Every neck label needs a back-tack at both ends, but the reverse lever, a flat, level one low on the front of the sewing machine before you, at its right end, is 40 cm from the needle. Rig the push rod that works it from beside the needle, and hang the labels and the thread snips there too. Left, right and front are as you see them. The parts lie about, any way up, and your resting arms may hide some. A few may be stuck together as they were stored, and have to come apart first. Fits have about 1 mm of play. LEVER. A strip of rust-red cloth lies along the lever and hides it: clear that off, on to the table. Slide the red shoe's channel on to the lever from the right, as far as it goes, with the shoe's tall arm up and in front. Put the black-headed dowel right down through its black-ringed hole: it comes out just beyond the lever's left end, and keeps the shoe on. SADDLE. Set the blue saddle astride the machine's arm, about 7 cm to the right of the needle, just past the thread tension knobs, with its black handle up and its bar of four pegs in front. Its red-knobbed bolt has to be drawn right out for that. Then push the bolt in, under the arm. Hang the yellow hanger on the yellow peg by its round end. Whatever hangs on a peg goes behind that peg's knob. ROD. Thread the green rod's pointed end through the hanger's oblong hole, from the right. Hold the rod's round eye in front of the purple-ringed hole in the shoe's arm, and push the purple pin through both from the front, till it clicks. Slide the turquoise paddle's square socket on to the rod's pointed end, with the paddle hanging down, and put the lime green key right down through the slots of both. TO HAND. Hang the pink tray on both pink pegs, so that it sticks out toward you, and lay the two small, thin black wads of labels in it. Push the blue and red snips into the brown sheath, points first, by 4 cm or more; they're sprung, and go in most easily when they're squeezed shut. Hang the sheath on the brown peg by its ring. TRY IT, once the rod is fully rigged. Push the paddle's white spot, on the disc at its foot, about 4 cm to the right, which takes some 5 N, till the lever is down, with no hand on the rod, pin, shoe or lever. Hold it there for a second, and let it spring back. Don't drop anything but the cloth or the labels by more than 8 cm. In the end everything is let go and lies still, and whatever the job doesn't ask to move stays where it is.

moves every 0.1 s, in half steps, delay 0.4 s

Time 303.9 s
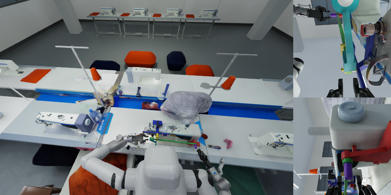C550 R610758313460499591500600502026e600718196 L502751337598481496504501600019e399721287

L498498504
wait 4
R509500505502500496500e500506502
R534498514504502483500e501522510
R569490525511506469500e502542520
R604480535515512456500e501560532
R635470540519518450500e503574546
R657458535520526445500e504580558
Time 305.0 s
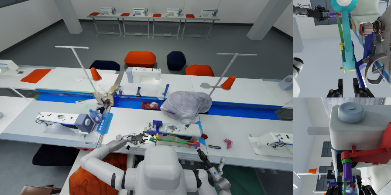C550 R612759314460500592506600502026e600722198 L502751338598481496504501600019e398721287

R672450524518532448500e503580566
R676446507517538456500e502578574
R668448492516540464500e502570578
R649456480515538474500e502558574
R624466472514534482500e501546568
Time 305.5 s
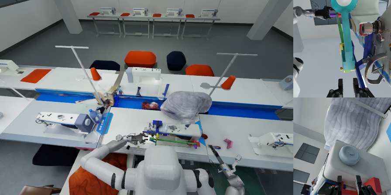C550 R646753321477504597551586508026e601737209 L502751338598481496504501600019e398721287

R592478474511526489500e500534554
R555484484510516495500e500520534
R521490494506508499500e500508514
R504496500
hold
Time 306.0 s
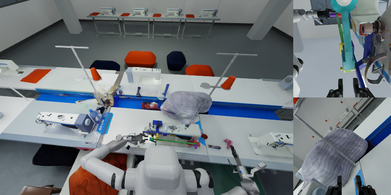C550 R679746317505498600569572497026e601749223 L502751338598481496504501600019e398721287

hold
hold
R502502504498500498500e504498500
R504512520491498493500e512496503
R505528542482496486500e525492505
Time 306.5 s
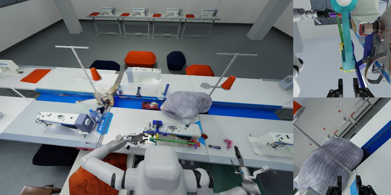C550 R683744315511495599570571496026e602751227 L502751338598481496504501600019e398721287

R508542559476496481500e535488508
R510552573467494473500e544484513
R511558583462492464500e552478518
R514558589459488454500e561472522
R518560589456486446500e567464525
R522552588455484437500e570458529
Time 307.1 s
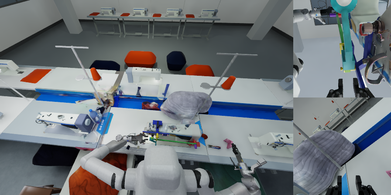C550 R686754326510513599580558485026e608749229 L502751338598481496504501600019e398721287

R523544586456480426500e570450533
R525530584459474418500e570442537
R525516582460468412500e571434539
R519502580464462407500e567428543
R509492580466454405500e561422546
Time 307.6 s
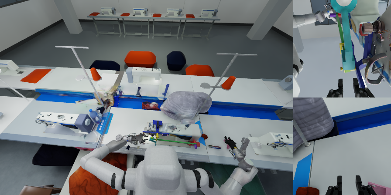C550 R691768345514542590598508481026e622741235 L502751338598481496504501600019e398721287

R496488573468446405500e555416546
R483488564470438409500e549412547
R473500547467432415500e541408546
R469512526463430422500e533406547
R472522501462428430500e525406544
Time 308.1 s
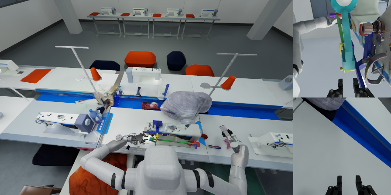C550 R696770368528551581561425526026e638722246 L502751338598481496504501600019e398721287

R479532472457430438500e517406542
R496536442452436447500e508408539
R511536418449442453500e502412538
R536520402447450459500e496420533
R547510392448458467500e491426531
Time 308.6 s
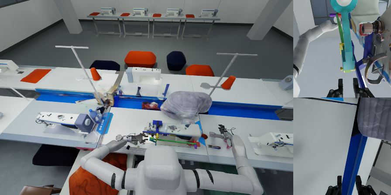C550 R687774372512562577474427563026e646700256 L502751338598481496504501600019e398721287

R555506379447466472500e489432527
R559492381451476477500e486440524
R557478397460484480500e488448517
R551474414468488483500e487460513
R536474440477492488500e491470509
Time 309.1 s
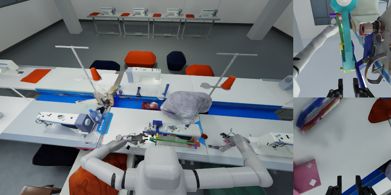C550 R692781346508589545427475563026e646680264 L502751338598481496504501600019e398721287

R524482465485496494500e495482507
R513490487e496492504
R506496495
R504498498
R504500498
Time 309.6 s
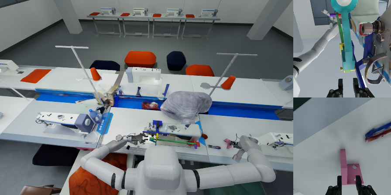C550 R702777327515596522419499559026e644671268 L502751338598481496504501600019e398721287

hold
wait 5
L500500500500500500481
L500500500500500500481
L500500500500500500491
hold
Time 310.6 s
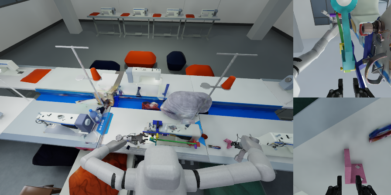C550 R703777326515597521419500558026e643671268 L502751338598481496504501600019e398721287

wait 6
L498496504494494499500e497500492
L492488519473482493500e489498473
L482486534446466488500e479492452
L470502539426456488500e473482435
L463528526414458489500e472470429
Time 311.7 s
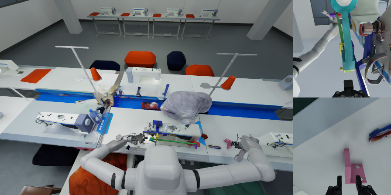C550 R703777326515597521419500558026e643671268 L502751338598481497503502600000e398721285

L464554502407464494500e472460431
L475570473408472502500e477450438
L488570445418482505500e481446454
L499558436436492505500e489454469
L503536451460498502500e494470483
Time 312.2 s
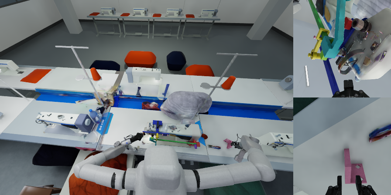C550 R703777326515597521419500558026e643671268 L494754348588489546472565570000e393716273

L502512478486498502500e497488494
L499504494
hold
hold
hold
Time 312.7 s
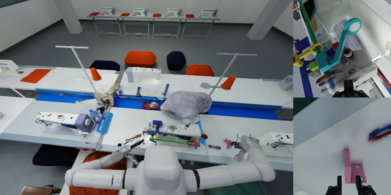C550 R703777326515597521419500558026e643671268 L493766338583515553465589530000e389707264

L502510504500500498500e502514504
L514532517503500492500e510550519
L539558524508504485500e527590541
L573574520513510487500e544608568
L597576508515518490500e557600584
L600560495515524494500e559576584
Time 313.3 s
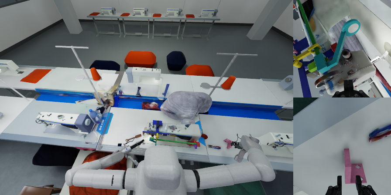C550 R703776326515597521419500558026e643671268 L493768339583514554465589530000e391710266

L572538492512520499500e545544561
L530514499506508499500e521516528
L506502501
hold
hold
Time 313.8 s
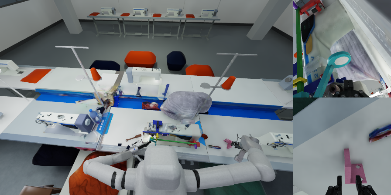C550 R703776326515597521419500558026e643671268 L513785340591501542479587544000e401731281

hold
L512500499
L524500497
L524498495
L524498495
L524500495
L520498496
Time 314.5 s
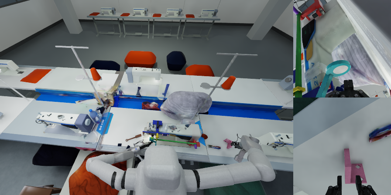C550 R703776326515597521419500558026e643671268 L515786340591501542479587545000e403733284

L518500496
L520500496
L520500496
L518500496
L516500496
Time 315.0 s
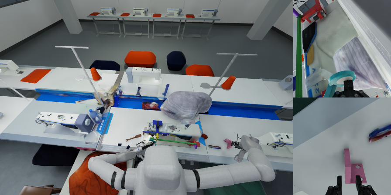C550 R703776326515597521419500558026e643671268 L521785340591500542479587545000e406736285

L517500494
L515500494
L515500492
L513502493
L513500493
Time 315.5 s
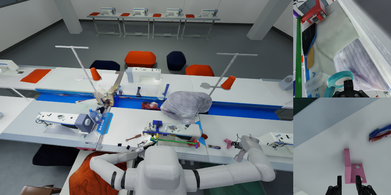C550 R703776326515597521419500558026e643671268 L525785340591500542479587545000e407737286

L513500493
L513500493
L513500493
L513502493
L515502492
